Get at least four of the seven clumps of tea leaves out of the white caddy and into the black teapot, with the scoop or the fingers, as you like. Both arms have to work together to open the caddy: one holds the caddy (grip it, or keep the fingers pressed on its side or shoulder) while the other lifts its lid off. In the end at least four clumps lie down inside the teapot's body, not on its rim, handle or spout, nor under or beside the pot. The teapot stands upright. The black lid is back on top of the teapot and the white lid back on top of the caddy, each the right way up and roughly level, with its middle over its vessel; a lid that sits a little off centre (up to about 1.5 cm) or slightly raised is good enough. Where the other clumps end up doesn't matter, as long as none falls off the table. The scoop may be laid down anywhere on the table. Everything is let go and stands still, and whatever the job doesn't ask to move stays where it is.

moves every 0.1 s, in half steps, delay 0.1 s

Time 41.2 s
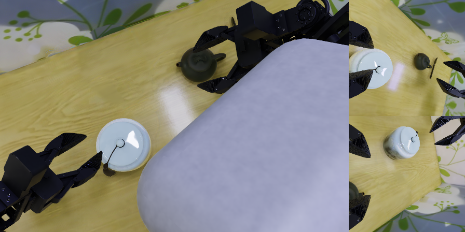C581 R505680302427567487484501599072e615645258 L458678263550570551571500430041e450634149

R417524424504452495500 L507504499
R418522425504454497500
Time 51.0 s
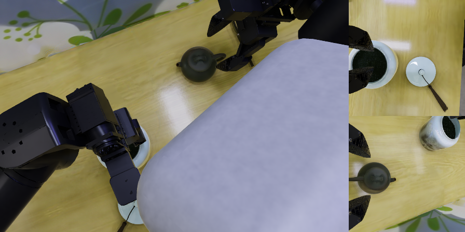C581 R518693318449585488477500597072e617639277 L472688262504599488407500464030e416628206

L474500516494538504500e481454562
L483500507496520505500
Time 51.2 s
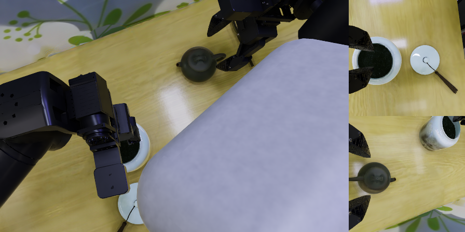C581 R518693318449585488477499597072e617639277 L469688264501599485402498481030e414625213

L496502505
hold
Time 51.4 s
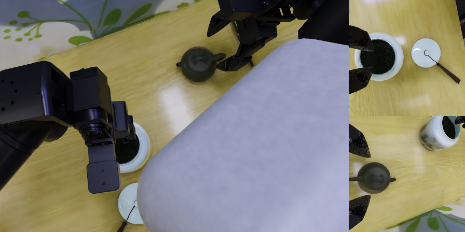C581 R518693318449585488477499597072e617639277 L467688265499599484401496486030e413622216

hold
hold
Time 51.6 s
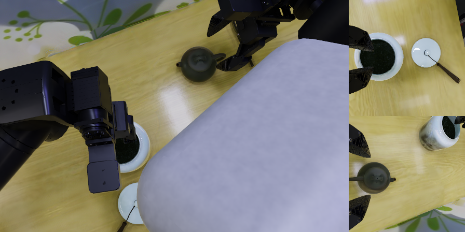C581 R518693318449585488477499597072e617639277 L467688265498599484401496487030e413622216

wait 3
R492518503500498500460 L503516495504494500495
R485536504500498500460 L503532490509488500495
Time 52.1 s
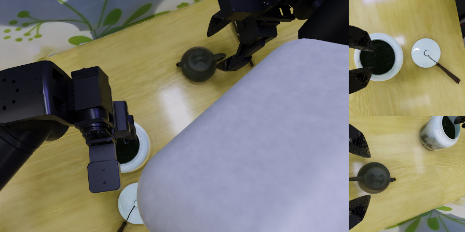C581 R518693318449585488476499597068e616639277 L467689265498599485401496486029e413623216

R483544498498500499466 L503542484506488501500
R482540496497500501484 L503542484504490500500e488488483
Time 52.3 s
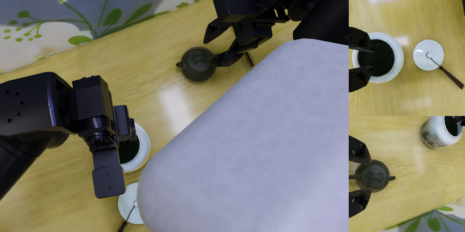C581 R516697319449585488476499597040e615640277 L467692264499599488402496482026e413623213

R486530498497500501495 L503534488501494498500e487480496
R491522496 L494526490
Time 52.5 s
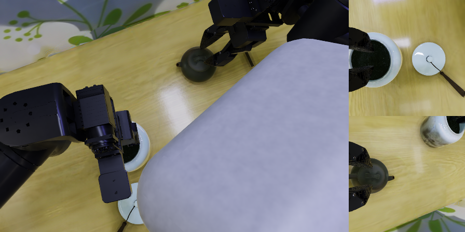C581 R514700319448585488476499597031e613641276 L468696263500599489402498478025e412623211

R495510497 L497520496
R497504496 L499516497
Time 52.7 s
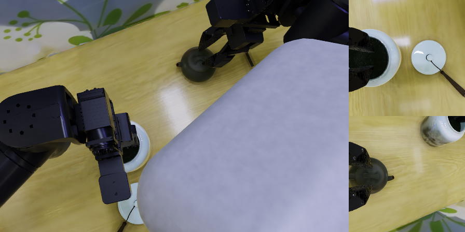C581 R513702318448585488477500597030e612642276 L468699263499599489403497478025e412622212

L502510496e496492505
L502504496e494490504
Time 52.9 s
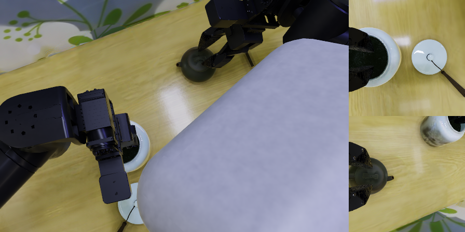C581 R513702318448585488477500597030e612642276 L468700263499599489403497478025e412622212

hold
hold
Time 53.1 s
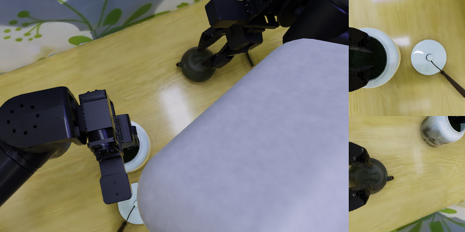C581 R513702318448585488476500597030e612642276 L468700262499599489402497478025e411621212

hold
hold
R502502501501500498469 L500500500500500500489
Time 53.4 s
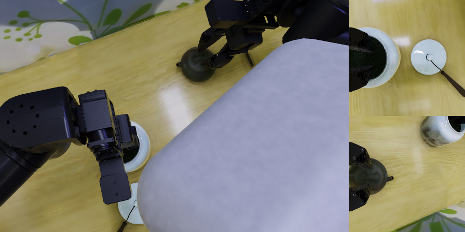C581 R513702318448585487476500597030e612642276 L468700262499599489402497478025e411621212

R500502500500500500469 L500500500502500501489
R500500500500498500479 L500500500502500501492
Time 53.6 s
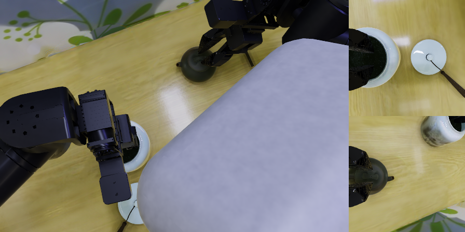C581 R513702318449585488476500597015e612642276 L468700262499599489403497478021e411621212

R500500500500500500491
R500500500500500500491
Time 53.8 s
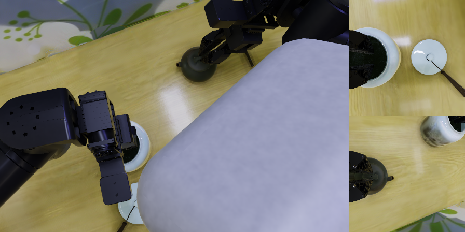C581 R513702318449585487476500597009e612642276 L468700262499599490403497478019e411621212

R500500500500500500491
R500492500 L500496500500500500506
R501484498 L502490501
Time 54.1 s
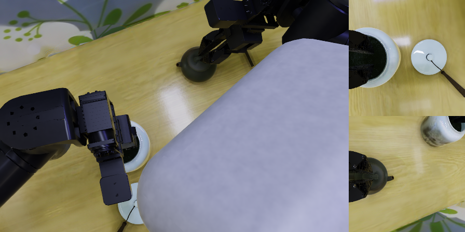C581 R513702318449585487476500597009e612642276 L468700262499599489402497478019e411621212

R507466499 L500476504
R513452500 L498464508
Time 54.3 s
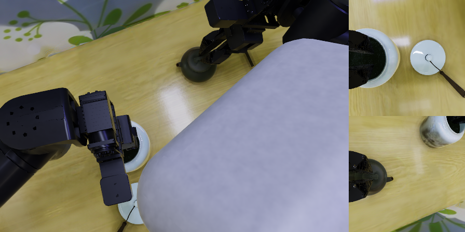C581 R514700318449585487476500597009e613642277 L468699262499599489402497478019e411621212

R542464491 L497450512e484466515
R570482478 L497440510e481458517
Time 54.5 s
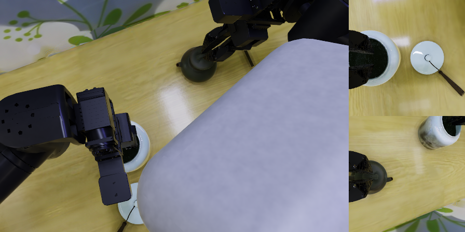C581 R516695317449585487476500597009e615640276 L468695262500599489403497478019e410619213

R601496471 L496460509
R614498466 L496488505
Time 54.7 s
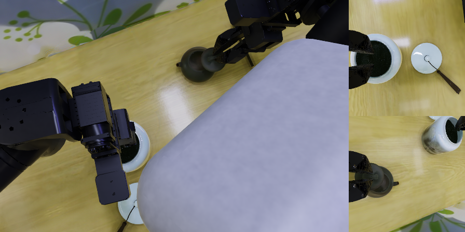C581 R523694315448585487476500597009e622637272 L468690263500599489403497478019e409615214

R598502472
R575502478 Le493478510
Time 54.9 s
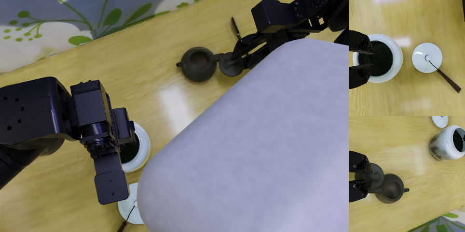C581 R534693312448585487476499597009e629632265 L468689264499599489403497478019e408614214

R537500489 Le493478510
R513502495 L496496500
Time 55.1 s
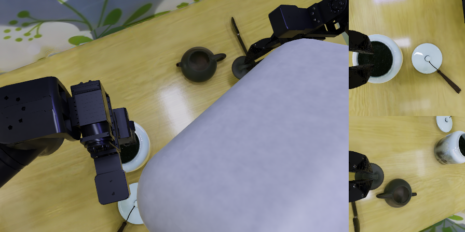C581 R540694310449585488476500597009e633629260 L468689264500599489403497478019e408613215

hold
hold
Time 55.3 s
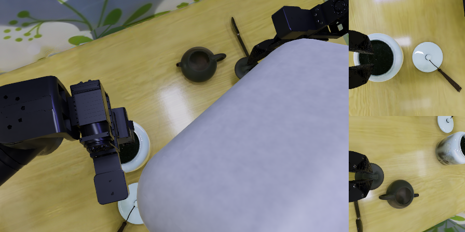C581 R541694310449585487476500597009e633629259 L468689264499599490402497478019e408612215

hold
hold
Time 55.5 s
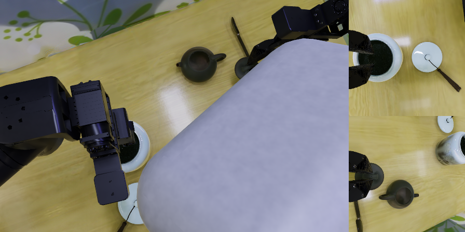C581 R541694310449585487476500597009e633629259 L468689263499599489402497478019e408612215

hold
hold
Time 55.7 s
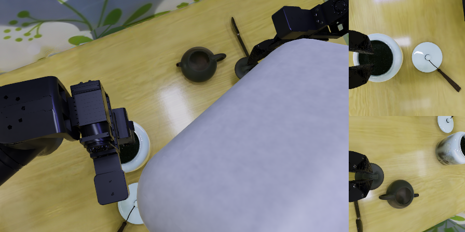C581 R541694310449585487476500597009e633629259 L468689263499599489402497478019e407612215

hold
hold
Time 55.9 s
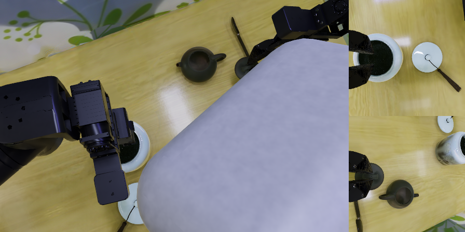C581 R541694310449585487476500597009e634629259 L468689264499599489403497478019e408612216

L521498526501496498500
L541494549504494497500
L565494578507494495500
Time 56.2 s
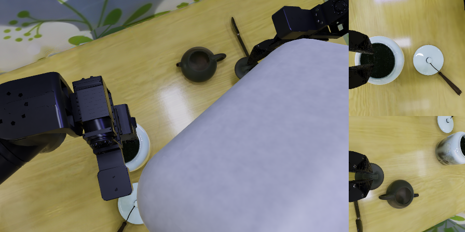C581 R541694310449585487476500597009e634629259 L470689266500599490403498476019e409613218

L577494593508492493500
L585504601508492493500e552510590
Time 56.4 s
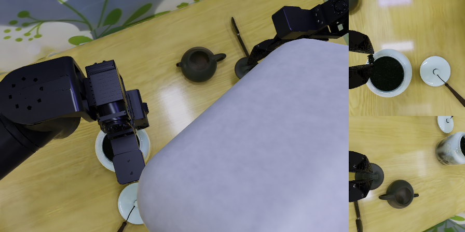C581 R541694310449585487476500597009e634629259 L477688274502600492404500473019e412615225

L586514603508492493500e558508588
L582522602509492495500
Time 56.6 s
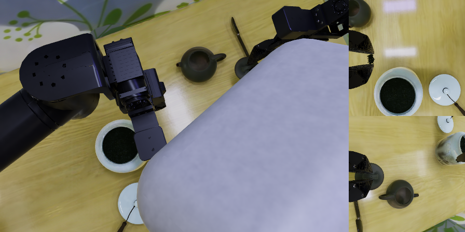C581 R541694310449585487476500597009e634629259 L486689285506600495405504470019e418616234

L583524600510490494500
L583522595508492493500
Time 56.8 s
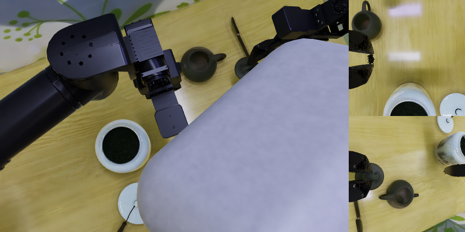C581 R541694310449585487476500597009e634629259 L494691296508600499406507467019e425618242

L580524592505492494500
L568528575504494495500
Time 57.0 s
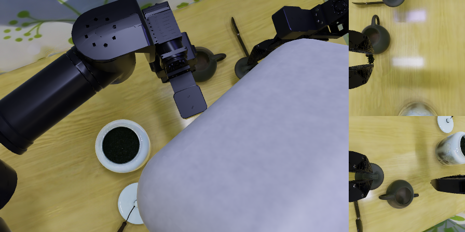C581 R541694310449585487476500597009e634629259 L502693305511599502407511464019e432619248

L553532561505494498500
L532544540
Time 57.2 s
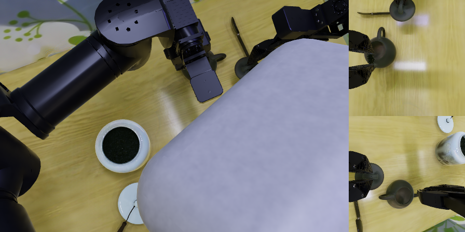C581 R541694310449585487476500597009e634629259 L509696313512599504408513462019e439620253

L522552519501498498500
L509548504
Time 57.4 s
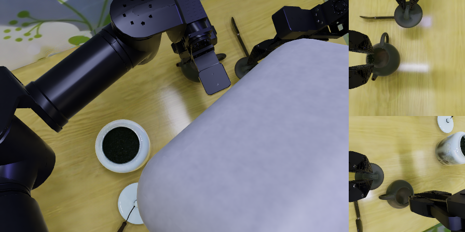C581 R541694310449585487476500597009e634629259 L512700317513599506409514461019e443620255

L505536498
L504520497
